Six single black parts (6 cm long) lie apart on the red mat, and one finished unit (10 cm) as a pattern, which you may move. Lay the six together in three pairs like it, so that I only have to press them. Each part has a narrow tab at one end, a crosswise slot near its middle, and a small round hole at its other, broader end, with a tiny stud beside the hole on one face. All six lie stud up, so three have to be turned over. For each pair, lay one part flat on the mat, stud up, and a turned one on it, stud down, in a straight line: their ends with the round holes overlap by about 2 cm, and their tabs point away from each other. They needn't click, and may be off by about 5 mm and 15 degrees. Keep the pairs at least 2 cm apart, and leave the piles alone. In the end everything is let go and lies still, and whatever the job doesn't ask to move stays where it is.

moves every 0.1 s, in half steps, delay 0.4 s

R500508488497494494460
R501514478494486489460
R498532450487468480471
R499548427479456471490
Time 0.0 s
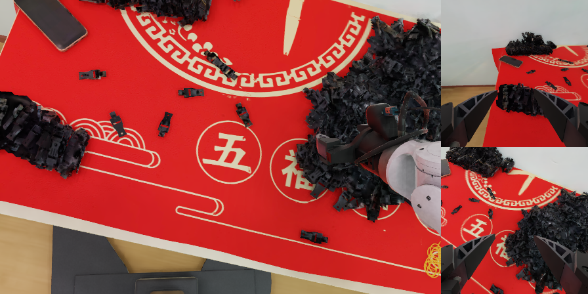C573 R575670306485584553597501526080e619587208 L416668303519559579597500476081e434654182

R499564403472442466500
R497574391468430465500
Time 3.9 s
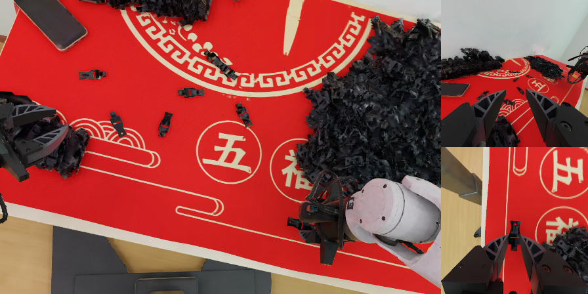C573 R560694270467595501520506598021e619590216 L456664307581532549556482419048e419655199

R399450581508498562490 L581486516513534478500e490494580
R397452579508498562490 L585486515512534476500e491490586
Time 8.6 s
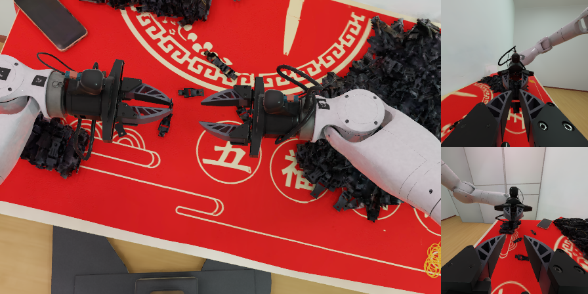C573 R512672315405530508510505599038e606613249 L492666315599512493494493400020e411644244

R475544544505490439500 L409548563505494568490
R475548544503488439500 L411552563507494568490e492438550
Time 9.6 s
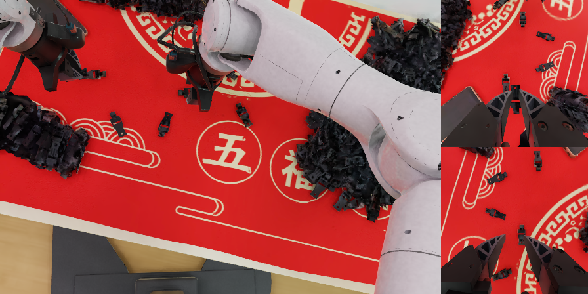C573 R505698337484599500494499600038e564605283 L447697344522597504511502401020e409620266

R498506500 L496504503
hold
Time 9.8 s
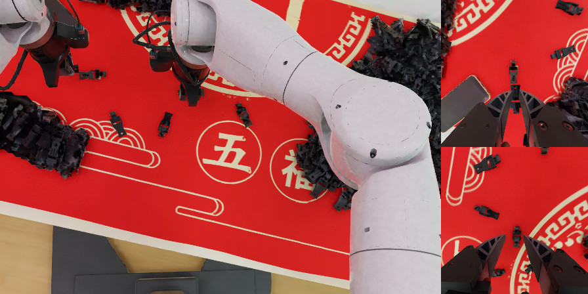C573 R503702340496600500491499600038e552606284 L443702346510599506512505401020e413620269

hold
hold
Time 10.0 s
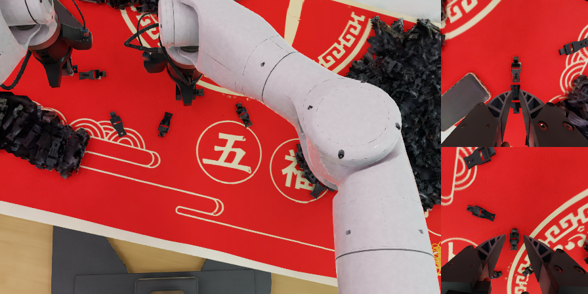C573 R503704341499600500491500600038e548607285 L442704347507600506512505401020e415620270

hold
hold
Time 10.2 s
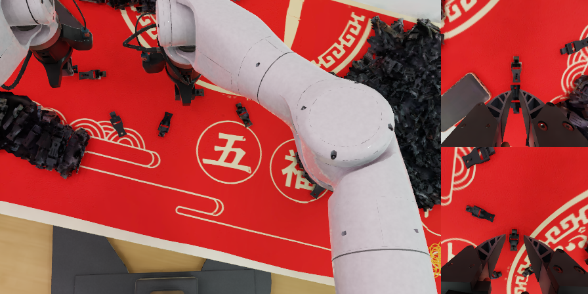C573 R503704341499600500491500600038e547607284 L442703347507600506512505401020e415620270

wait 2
R500510500 L508504501498500500490
R500520498 L516508501496502501490
R500526498 L522514501494504499490
R500526500 L520518501494504499490
R500520500 L514520500
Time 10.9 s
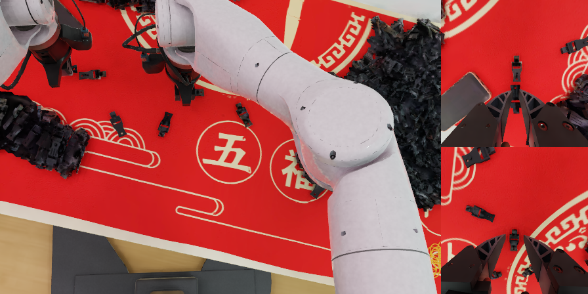C573 R503705341500600500491500600038e547608284 L442704347507600506512505401020e416620270

R500514500 L512518500496500499490
R498506502 L506514499
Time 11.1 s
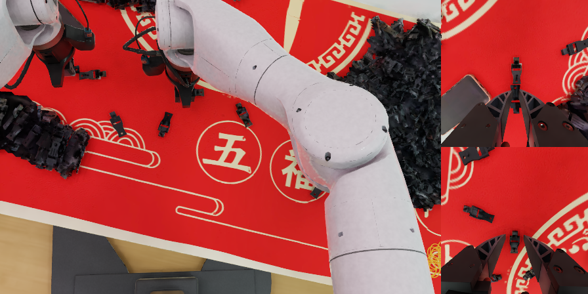C573 R503707341500600499491501600038e546609284 L444705348507600504510503401020e418620271

L504510499
L504504499
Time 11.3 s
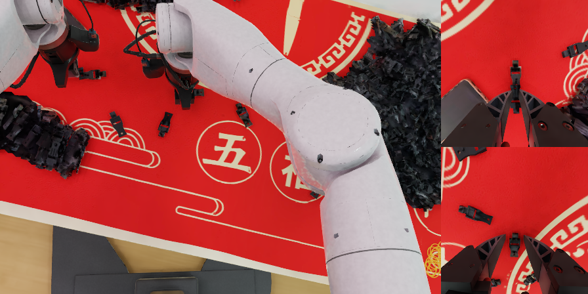C573 R503710340500600499491501600038e545611284 L445707348507600502509502400020e421620272

hold
hold
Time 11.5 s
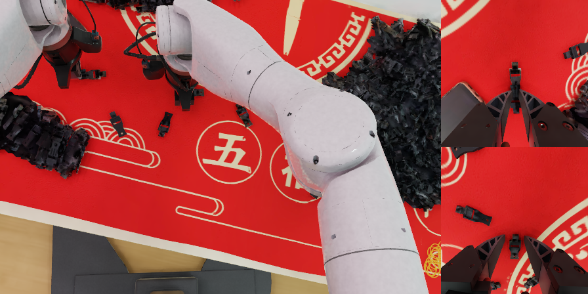C573 R503711341500600499491501600038e544611283 L445709347507600501509500400020e423621273

hold
hold
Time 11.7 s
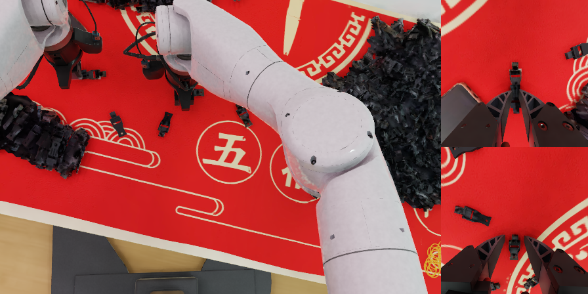C573 R503710341500600500491500600038e544611283 L445709348507600501509500400020e423621273

R500500500500500500493 L502500500500500500529
R500500500500500500493 L502500500500500500529
R500500500500500500486 L502490500500500500520
R500500500500500500486 L504480497
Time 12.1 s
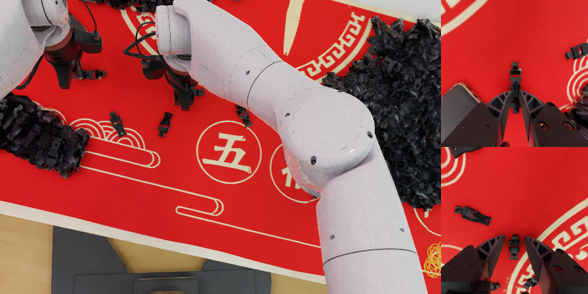C573 R503710341500600500491500600038e544611283 L446709348507600501510500400020e423621273

R500500500500500500486 L511458492500500490500
R500500500500500500487 L516438487503498479500
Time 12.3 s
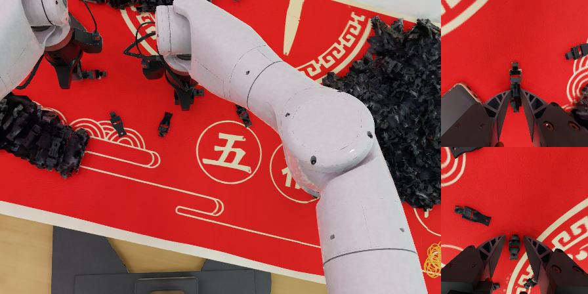C573 R503710341500600500491500600032e544611283 L446709348507600501510500400044e423621273

R500486500500500502493 L525430478503496467500
R500472498500500502493 L535430466504496459500
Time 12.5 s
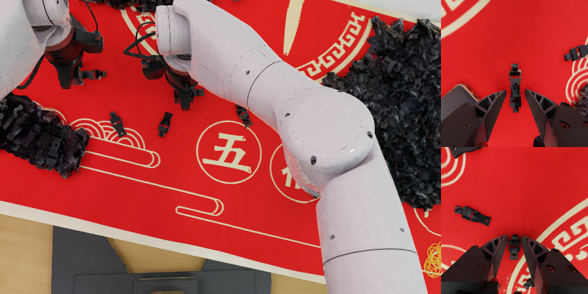C573 R503710341500600500491500600022e544611283 L447708347507600501510500400046e422620273

R497440494499502518493 L540436461503496455500e427506449
R492418485495502535490 L542442459503496453500e437508447
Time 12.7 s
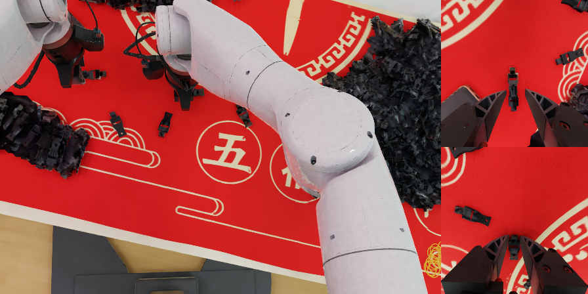C573 R503710341500600500491500600021e544611283 L449701346515599502510500400046e417620271

R497404480492504554490 L542450459503496453500
R491402471490504566490 L546452456502496451500
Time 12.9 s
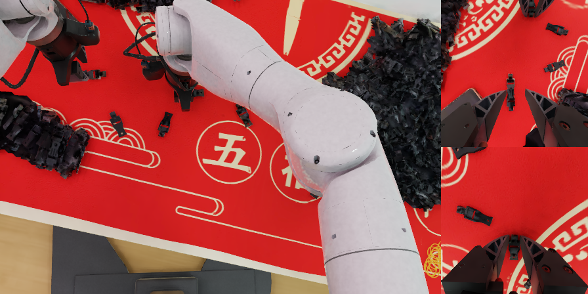C573 R503708340500600500490500600021e547610284 L454694343529596503511500401046e410620267

R495408468491506572490 L548458456500496449500
R495418466489506573490 L548460456500496449500
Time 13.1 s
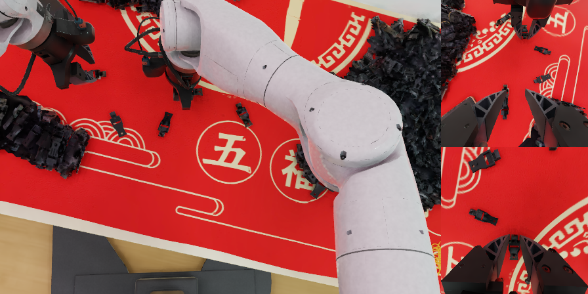C573 R502701339488599498491501600021e556606284 L459687339545589505512499401046e404621262

R496428464487506573490 L552464455500496449500
R495430466487506573490 L554466455500496449500
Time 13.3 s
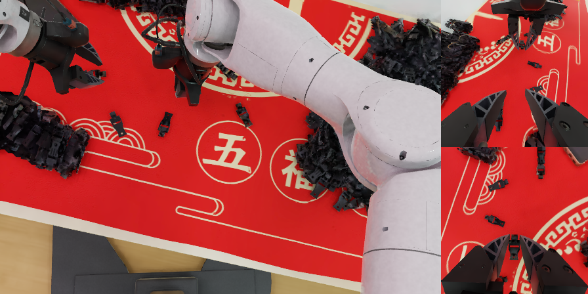C573 R500691336465593494491503600021e569605281 L465681335561579506513498401046e400624256

R499434466487504571490 L556468455499496452500
R497436466487504573490 L558470455499498452500
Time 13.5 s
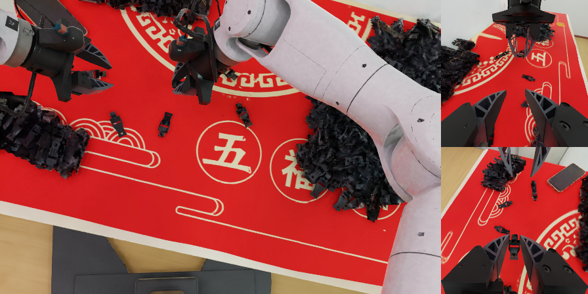C573 R498682332441580492492504600021e580606276 L470676331574566508513496401046e398627251

R498448472488504563490 L559476460499500456500
R500460474488502554490 L556482467498498462500
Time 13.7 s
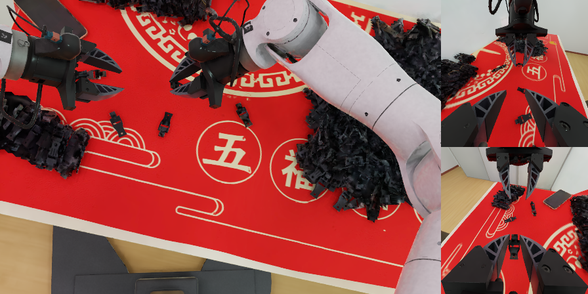C573 R497675328422561489491506599021e587610271 L476672327585551509514495401046e397631246

R500470484492502538490 L542490481498498476500
R498486490495502523490 L531498489498500488500
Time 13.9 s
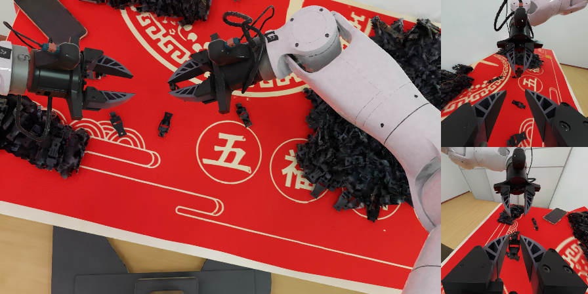C573 R496667324408537487490508599021e590615267 L482668323593536510513493401046e398635242

R498490498498500510490 L514498498
L504500501
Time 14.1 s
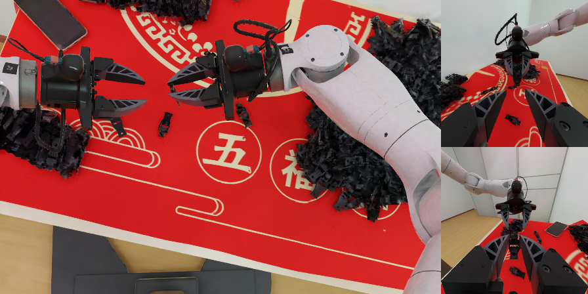C573 R496663321403518487488510599021e591619264 L487665320597523510512490401046e399638239

R500496502
R500494502
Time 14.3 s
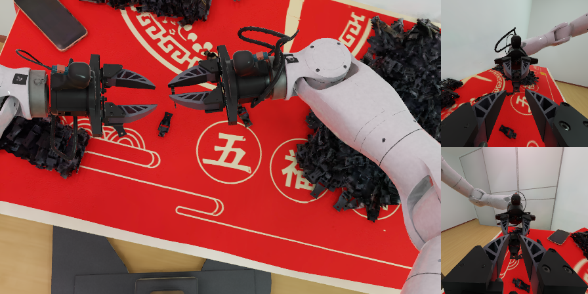C573 R496661320401509487488511599021e591621263 L491665319598518510512489401046e401640238

R500496502
R500496502
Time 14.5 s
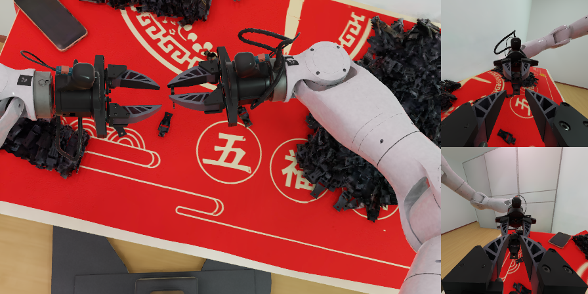C573 R495661320401508487488512599021e590622263 L491665318598518510512489401046e401640238

R500496502
R500496502
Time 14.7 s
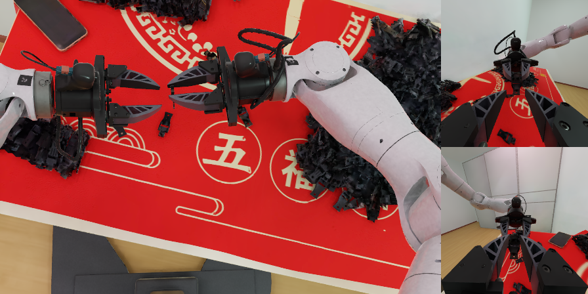C573 R495661320401508487488512599021e590622263 L491665319598518510512489401046e402640238

R500496502
R500496502
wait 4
L512504498502500500495
L522508497502500500495
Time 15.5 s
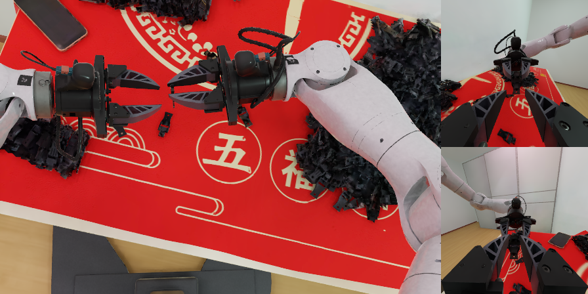C573 R495661320401508487488512599021e590622263 L491665319598518510512489401046e402641238

L530510497502500500493
L532508497502500500493
L526504498502500500493
L518502497502502500493
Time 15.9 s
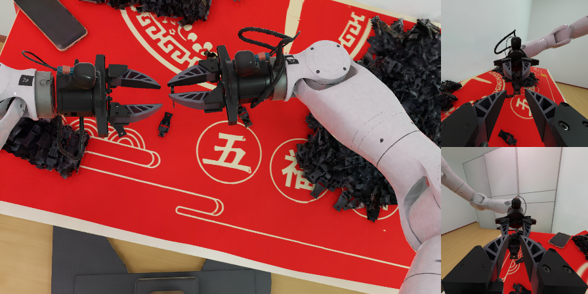C573 R495661320401508487488512599021e590622263 L493666319598517510512490401043e402641238

L510502498500502500493
L504500499500500500493
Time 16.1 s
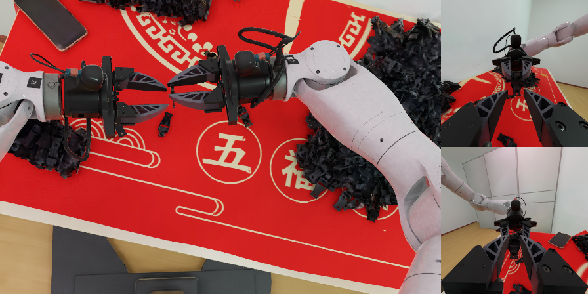C573 R495661320401508487488512599021e590622263 L496667319598517511513491401038e404642239

L500500500500500500493
L500500498500500500493
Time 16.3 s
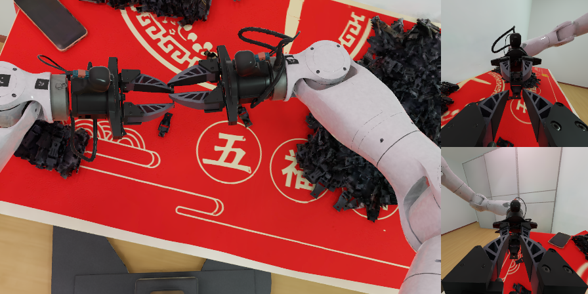C573 R495661320401508487488512599021e590622263 L498667319598517511512491401033e405642239

L500500498500500500493
L500500498500500500493
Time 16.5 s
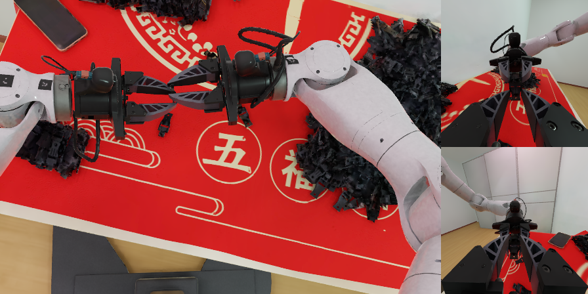C573 R495661320401508487488512599021e590622263 L498667319598517510512491401029e405643239

L500500500500500500493
L500500500500500500493
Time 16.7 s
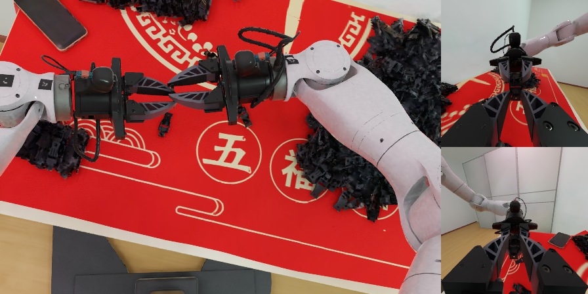C573 R495661320401508487488512599021e590622263 L498667319598517511512491401024e405643239

L500500500500500500495
R500500500500500500518 L500500500500500502492
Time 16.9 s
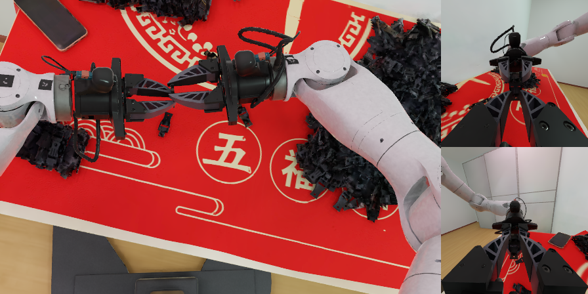C573 R495661320401508487488512599021e590622263 L498667319598517511512491401020e405643239

R500500500500500500518 L500500500500500502492
R512500500500502500513 L486500498503500504492
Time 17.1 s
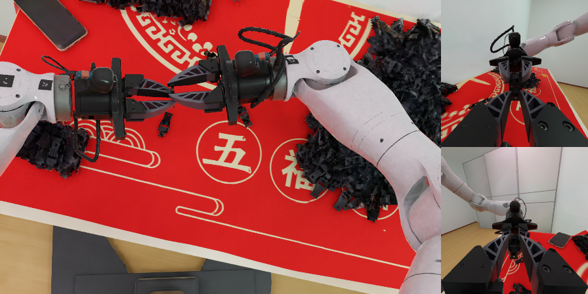C573 R495661320401508487488512599021e590622263 L498667319598517511512491401020e405643239

R523502503500502498500 L473500498505500507490
R548514509494508485500 L452510505520500525490
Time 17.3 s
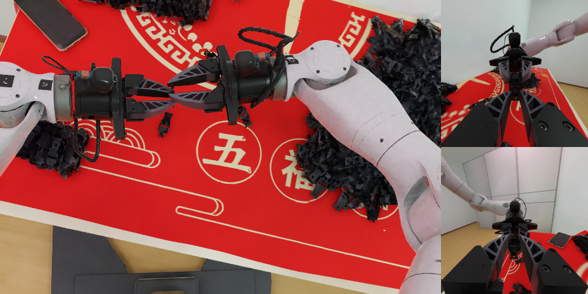C573 R495661320401508487488512599025e590622263 L498667319598517511512491401020e405643239

R563526514487512472500 L441520511532502539490
R573540517483520458500 L436528520545506556490
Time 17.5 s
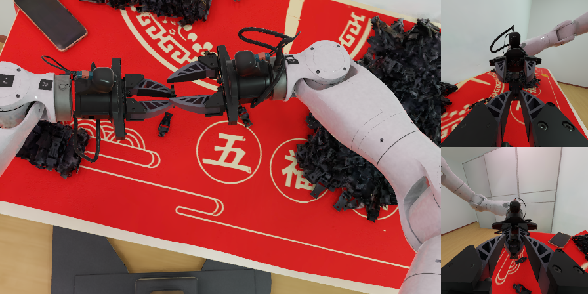C573 R496661320401508487488512599038e591621263 L498667319598518511512492401020e404642239

R570550517480528449500 L439536524551512567490
R563556514479532447500 L443534525549520569490
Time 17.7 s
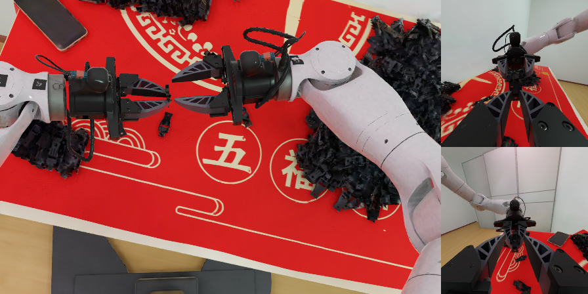C573 R500662321401511489491514599038e593620262 L493668319596524512513498401020e401640238

R554556512480534449500 L447536526546522572490
R548558509480536450500 L454536527540528573490e501476534
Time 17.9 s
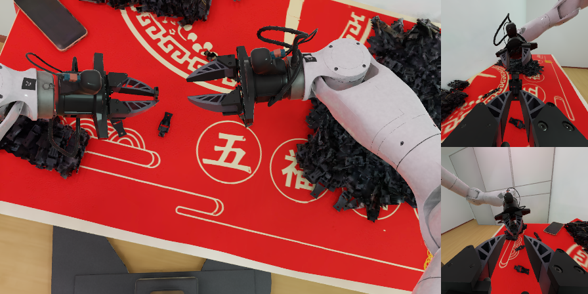C573 R507666323403525495500521598038e597616259 L487672321590541515510515402020e397636238

R546558511482540450500 L457536525536534573490e513484543
R540558510484542452500 L464538528529538570490
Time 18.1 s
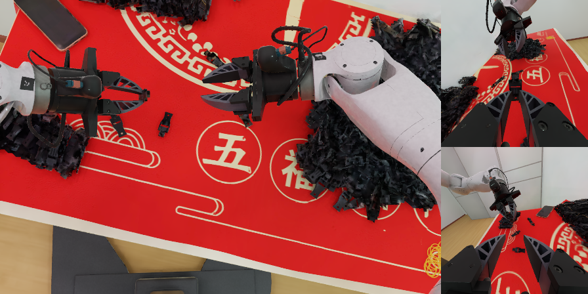C573 R514672326410544504518527595038e602612257 L481677323578559519497534406020e394632240

R536558509489542455500 L468540527523542571490
R534562509491544457500 L466544532518544574490
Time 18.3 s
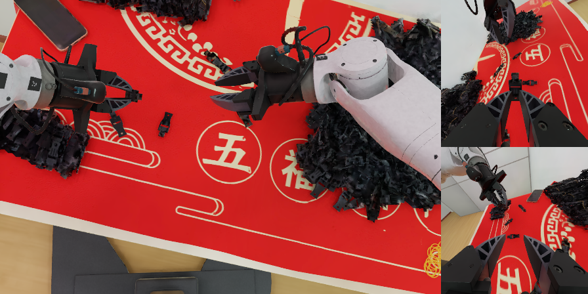C573 R520678327421560512536530589038e604609255 L475682325562576522478543413020e394629243

R530568508491546457500 L466546532511544573490
R519564505494540464500 L474546528504540564490
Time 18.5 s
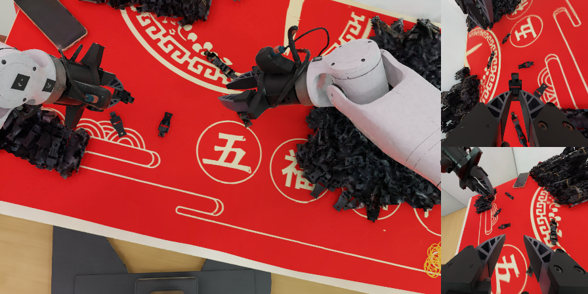C573 R525685329436575519555526579038e605609254 L470687328543587523455543422020e396628248

R512558502497534470500 L479544523498534555490
R508546499499522482500e475514522 L488536516499522535490
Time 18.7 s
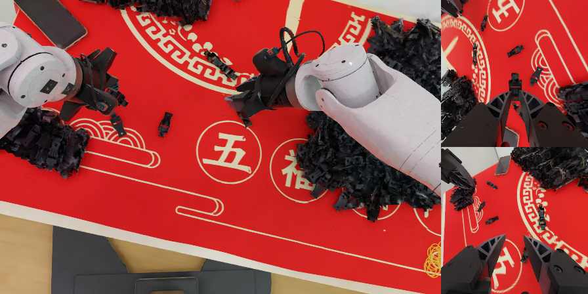C573 R530691331454585527572518567038e604610255 L465692330522595524433532433020e400626254

R500534498501510492500e485500519 L496528511499512518490
R506518501501504494500 L495516505499504508490e510488515
